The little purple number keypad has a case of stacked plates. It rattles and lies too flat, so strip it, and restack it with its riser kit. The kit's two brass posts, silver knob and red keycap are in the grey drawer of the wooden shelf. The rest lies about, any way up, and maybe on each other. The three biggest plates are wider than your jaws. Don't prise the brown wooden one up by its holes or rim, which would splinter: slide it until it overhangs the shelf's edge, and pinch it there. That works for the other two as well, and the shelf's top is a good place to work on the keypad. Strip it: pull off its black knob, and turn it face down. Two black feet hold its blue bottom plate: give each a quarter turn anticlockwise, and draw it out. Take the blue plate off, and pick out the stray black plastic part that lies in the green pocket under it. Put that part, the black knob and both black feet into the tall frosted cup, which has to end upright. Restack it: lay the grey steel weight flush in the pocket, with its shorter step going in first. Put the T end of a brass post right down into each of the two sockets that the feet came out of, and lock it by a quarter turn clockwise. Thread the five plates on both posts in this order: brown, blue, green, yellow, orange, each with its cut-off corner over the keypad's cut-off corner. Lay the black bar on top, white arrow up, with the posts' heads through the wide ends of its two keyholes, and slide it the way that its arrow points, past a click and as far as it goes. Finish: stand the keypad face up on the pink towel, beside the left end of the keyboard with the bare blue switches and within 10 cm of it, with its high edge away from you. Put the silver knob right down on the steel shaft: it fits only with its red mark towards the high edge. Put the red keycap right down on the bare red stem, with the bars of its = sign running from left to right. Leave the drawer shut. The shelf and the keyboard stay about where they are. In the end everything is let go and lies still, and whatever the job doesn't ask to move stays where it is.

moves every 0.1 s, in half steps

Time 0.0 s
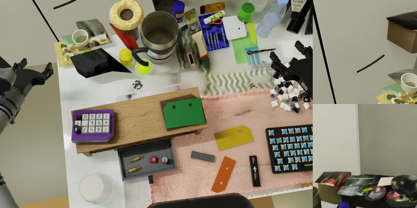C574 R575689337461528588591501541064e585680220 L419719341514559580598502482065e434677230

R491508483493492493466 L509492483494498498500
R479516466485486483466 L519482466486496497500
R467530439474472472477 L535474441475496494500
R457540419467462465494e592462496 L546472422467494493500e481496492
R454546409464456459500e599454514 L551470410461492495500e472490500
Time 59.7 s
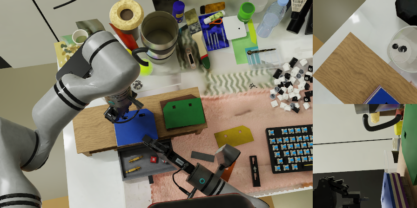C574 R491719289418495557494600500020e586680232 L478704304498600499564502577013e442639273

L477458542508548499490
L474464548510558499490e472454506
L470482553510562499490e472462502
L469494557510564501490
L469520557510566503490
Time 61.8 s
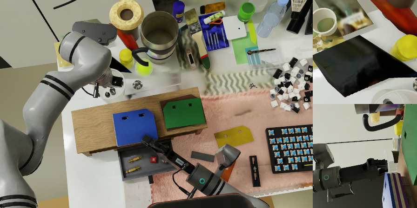C574 R491718289418494557493600500024e586680232 L466728328501599514599500489019e440642271

R500500500500500500507 L500500500500500500511
R500506498
R500506498
R500504500
hold
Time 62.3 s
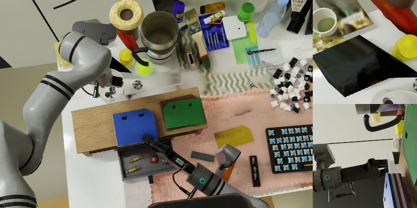C574 R491718289418494557493600500029e587680232 L466728328501599514599500489025e440642271

R511504489
R524504480
R536506477500500496500 L500482498
R538506477 L500464494
R541500489509500483500 L498440494
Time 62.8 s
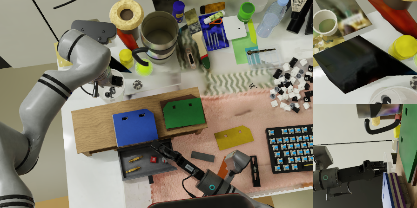C574 R497718285418496557496600502029e593677228 L466723327501599514599500488025e437641270

R542492501518500470500 L497428492
R551490512526498456500e578456470 L497438488508512495500
R557492515531496443500e580448467 L496454480513524493500
R558492519537492435500 L487476461523540492500
R556492519539488433500 L488486453535554491500
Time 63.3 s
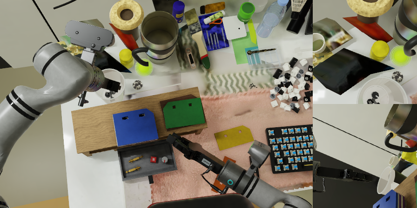C574 R509713290418516556539586532029e610666223 L468710321512596527593498463025e422640262

R552494520540484430500 L484494447544558492500
R548496518538482431500 L482492447548558494500
R544498518537478435500 L481492445550556498500
R540500519535474437500e535458535 L483494445552552502500e440530328
R534498523535468437500 L485494443557548505500e463520320
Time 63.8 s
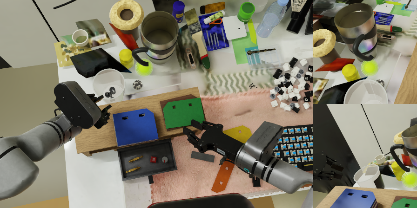C574 R519710295425543551566534567029e621654227 L467706308537575555559527424025e400647227

R530496524533466437500 L487494441559544505500
R528498526537460435500e519452587 L487494439559540509500
R524496526535458437500e508444598 L485490443561536511500
R520498526529454441500 L483490445565532515500
R518498529529450441500 L482484447572530518500
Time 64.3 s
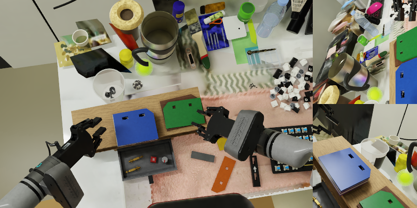C574 R525710301439568541537479591029e623638253 L465704294554542573524575439025e395638201

R517498533529448443500e462400622 L491482445574526518500
R511496531528444446500 L498482446574522518500
R507498534524442446500 L504486450565516515500
R503496536522440448500 L502488456557510513500
R495496535518438452500e411420562 L503488468543504509500
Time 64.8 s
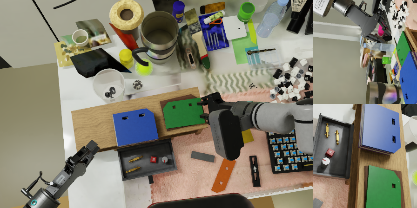C574 R527710307458586529469457585029e606612279 L463701282562507578502599490025e401649195

R487496533514436457500e416448547 L504492480531502506500
R486506525507436457500 L503494492516502503500e507514509
R484510521503436460500 Le495500512
R476510522501434464500e426526532 L498496502
R475516518497432464500e426552530
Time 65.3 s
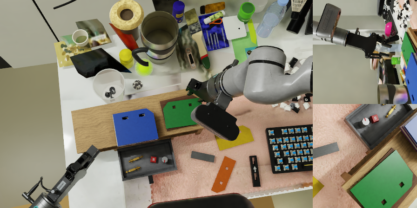C574 R523712316479596516412474541029e585607288 L464700280563500578500600500025e404652195

R479526510491436467500
R473524508491438469500
R466520507490446477500
R466520503488454481500e408548500
R476518500491468485500
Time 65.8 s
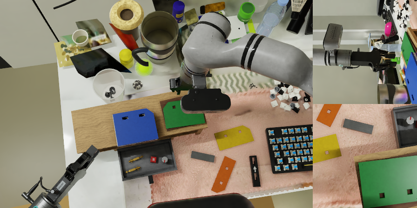C574 R516716320497600503400497493029e563618292 L464700280563500578500600500025e404652196

R482516495493478489500
R492510497498490494500
R498504494 Le495496508
Le495496508
hold
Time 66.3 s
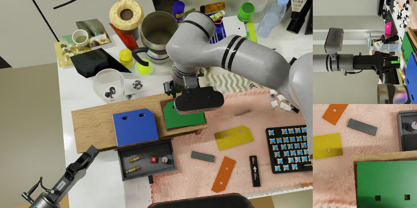C574 R514718319500600500401500485029e556621291 L464700280563500578500600500025e403652197

R504500504
hold
hold
hold
hold
R500516500498500500521
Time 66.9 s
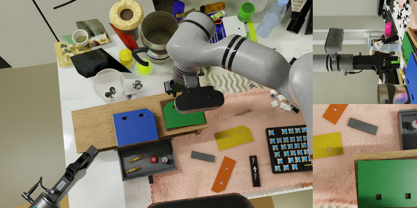C574 R515718320500600501401500486032e556621291 L464700280563500578500600500025e403652197

R500532498498498500522
R499530488500496500514
R499518482500496500500
R496508478500482500500
R494502476500468500500
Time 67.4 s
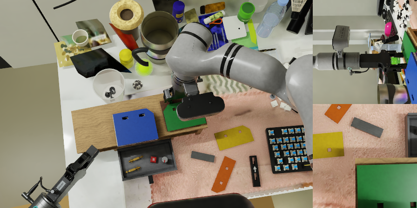C574 R514723316500600500403500475049e557623291 L464700280563500578500600500025e403652197

R494500474500464500500
R496500474500464500500
R498500480500472500500
R499500486500480500500
R500500494500490500500
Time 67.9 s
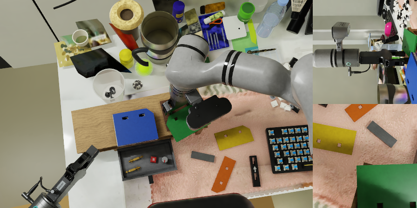C574 R513723311500600500412500452049e558622291 L464700280563500578500600500025e403652197

hold
hold
hold
R498484504500500500467
R495466508500500500467
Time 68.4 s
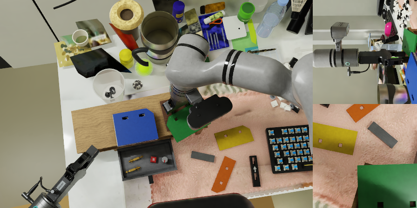C574 R513722311500600500413500451039e558622291 L464700280563500578500600500025e403652197

R521462510504506506478
R551470508509512509494
R591482511520524518500
R607486513526532528500
R621490506529538538500e705490435
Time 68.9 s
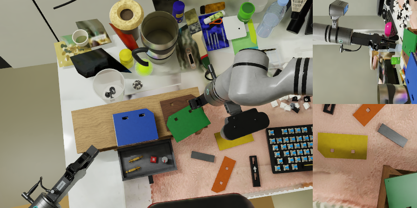C574 R529715312484597516406490468017e588614286 L464700280563500578500600500025e403652197

R617492504534546547500e708514395
R601500490531548554500
R582502477527544556500
R555508463521540558500
R538514455519540563500e564628248
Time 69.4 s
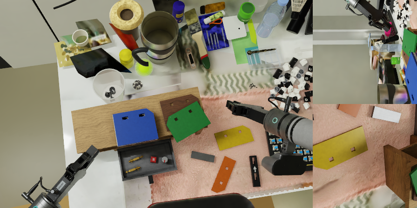C574 R547714310453573550414448495017e625629249 L464700280563500578500600500025e403652197

R511520441516538573500e504638237
R493522434515540581500e450628257
R464522431509538588500e415614324
R432516431511526581500
R408512435510516571500
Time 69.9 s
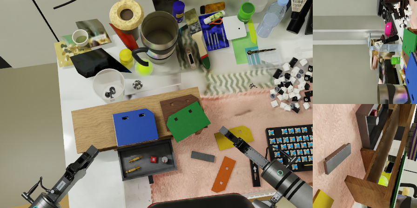C574 R539720293434527571466406504017e613658207 L464700280563500578500600500025e403652197

R401512442509512565500
R400508458508506551500e408584532
R401506468505502540500e414568547
R432498504504502524500
R452496526503500508500
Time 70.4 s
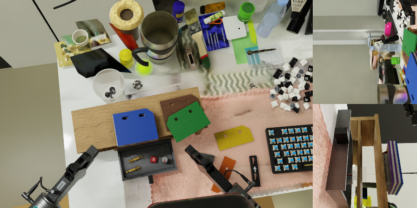C574 R518723285432501574500400500017e593675212 L464700280563500578500600500025e403652197

R478494524
R493500509
hold
hold
R489500513
R480498524
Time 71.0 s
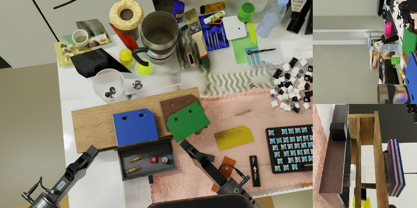C574 R515723288432500574499400500017e591676214 L464700280563500578500600500025e403652197

R476496526
R478498524
R487498515e500504524
R494500504e505502518
hold
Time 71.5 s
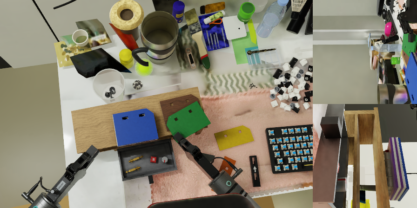C574 R511723292432500574500400500017e590678218 L464700280563500578500600500025e403652197

hold
hold
hold
R502500500500500500483
R502500500500500500483
R500500500500500500492
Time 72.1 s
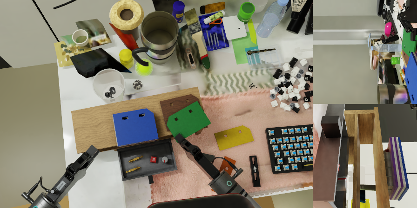C574 R511723292432500574500400500004e591677217 L464700280563500578500600500025e403652197

hold
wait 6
R512494497
R522486496
R532482493
R535478491
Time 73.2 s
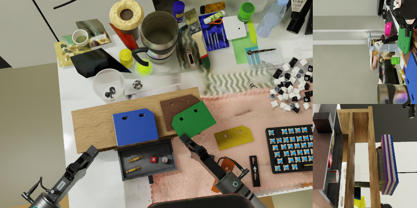C574 R515719291432499574500400499004e596675216 L464700280563500578500600500025e403652197

R533460491
R529446492500500494497
R521458510506494469497
R519480533512488447497
R509482539517480434497e564450517
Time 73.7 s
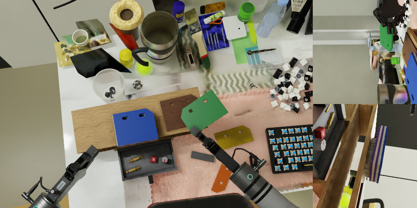C574 R520709295430513570474404492004e609665213 L464700280563500578500600500025e403652197

R501480534518474428497
R492476529518468428497
R488480525520464428497
R482478520522458432497
R477474518523454434497
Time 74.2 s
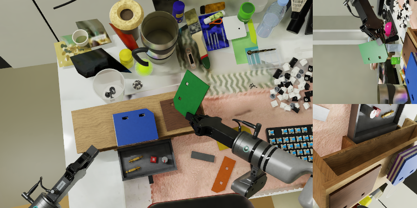C574 R517703301429547552431440460004e619654232 L464700280563500578500600500025e403652197

R473472516523448436497
R469470513521444440497
R465468509521440444497e451364681
R458464507522436448497e420352649
R452464500516436455497
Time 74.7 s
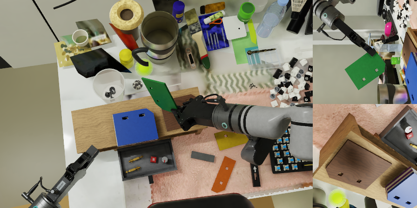C574 R508697302439575526446485417004e609626275 L464700280563500578500600500025e403652197

R448462496514434457497
R439460491511430463497
R434462481505430467497
R435472469500440474497
R439476465498446480497
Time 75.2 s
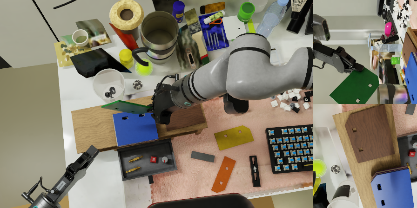C574 R494689300457590501503502400004e582608289 L464700280563500578500600500025e403652197

R453486470497460486497
R464490473497472490497
R483498483498486494497
R493498493
hold
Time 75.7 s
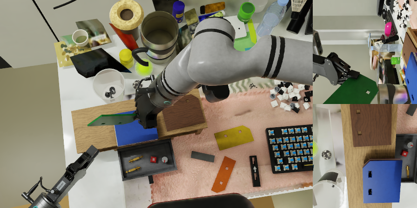C574 R487687296463592493520500402004e570608291 L464700280563500578500600500025e403652197

hold
hold
L494484502500500506490
L486466505501502514490
L471440510504504530493
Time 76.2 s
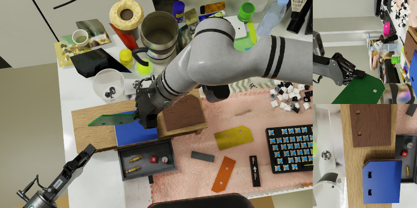C574 R488687296463593493520500402004e570608291 L463696280564501577496600501017e401648196

L461424513505506542500
L459410513507512556500
L459408513509518565500
L463410515510526571500
L469416517510530575500
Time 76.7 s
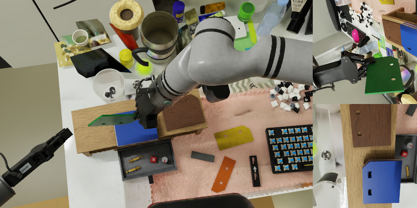C574 R488687296463593493520500402004e570608291 L453670285567531568445582517016e395603199

L481426516514538575500
L489438513512542573500
L499448514512548569500
L505458514514552567500
L515472513513556561500
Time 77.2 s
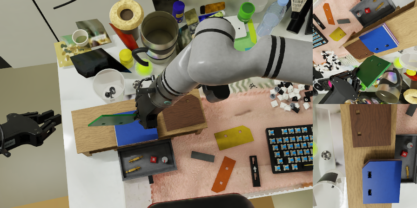C574 R488687296463593492520500402004e570608291 L453656289561565546422535552016e411572209

L525480508515556561500
L515490511511538533500
L512516503494536527500e584436595
L518530505491548535500e598442616
L546550500491562543500e603462624
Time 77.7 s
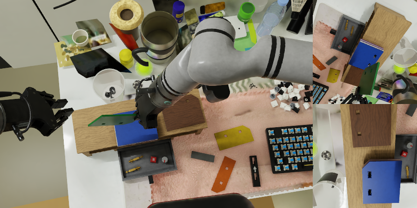C574 R488687296463593492520500402004e570608291 L459655292550582527447504585016e425563223

L556556497495566543500
L552564498494552531500
L550570498496540520500
L532564499497520510500
L520550502e535510539
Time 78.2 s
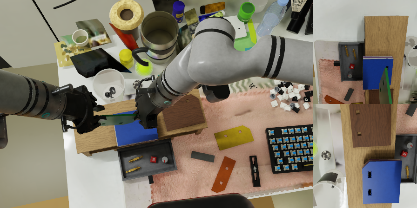C574 R488687296463593492520500402004e570608291 L471669293540591510481498598016e441563242

L512540501e528508528
L512532501
L506516500
L502506498
hold
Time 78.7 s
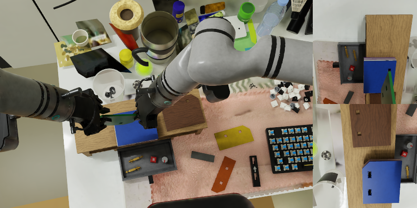C574 R488687296463593492520500402004e570608291 L473674293539592509481498598016e444564246

hold
L500502500500500500483
L500502500500500500483
L500500498498500500493
hold
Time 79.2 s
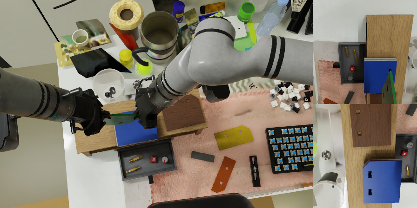C574 R488687296463592493519500402004e570608291 L473674293539592509481499598004e444564246

hold
hold
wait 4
R500500500500500500514
R500500500500500500513
R500500500500500500510
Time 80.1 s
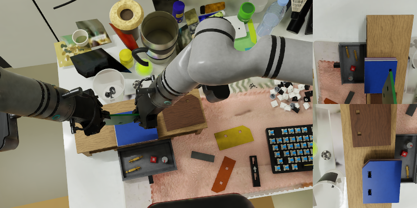C574 R488687296463592492520500402014e570608291 L473674293539592508481499598004e444564246

hold
hold
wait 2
R506482502
R514464503
R513464511508490499500 L482506499506500500497
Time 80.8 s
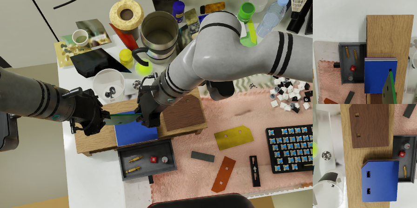C574 R489683296463593492521500402015e570606291 L473674293539592509482498598004e442565245

R511476513512482499500 L464510499510500497497
R497508518522462494500 L432518500516502497497
R488536525533444489500 L410524499524502496497
R482552522535434487500 L395534495532500493497
R482556522535430485500 L393540493540502493497
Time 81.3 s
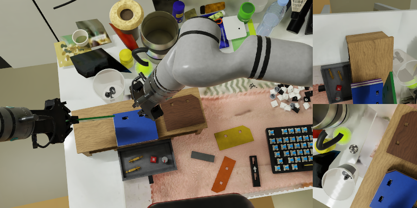C574 R488689301472596501564520425015e563607291 L453681293543586527488476596004e424569238

R480556524533430481500 L397544492542500493497
R485532511517460489500 L429532492526494496497
R485534509517460489500e461524495 L437534485522492496497
R493524511513468491500 L457524493524500496497
R487534509515460487500 L448540482524492496497
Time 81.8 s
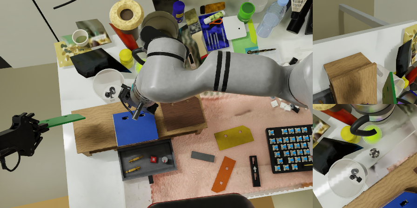C574 R486698306481598509591521463015e552612290 L437688292546574549490449586004e406581229

R491522511513468489500 L459534489530498500497
R487534509515460487500 L442554479540494497497
R491524511511468489500 L457540486532496497497
R489528509511466487500 L474556472536490497497
R487534515515450483500 L490560481565498507497
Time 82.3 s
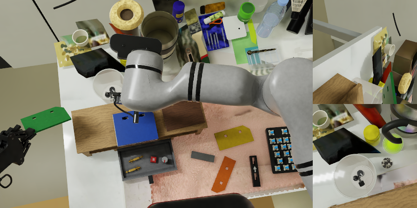C574 R483705309489598516599511500015e544615287 L427698290545550574495418558004e396605226

R487534511513458483500 L515586459567488505497
R489526507509472487500 L551586458567486505497
R494514502503486494500 L583572463560486503497e569732442
R496504500 L604560467552486504497e611706457
L597546480536490499497
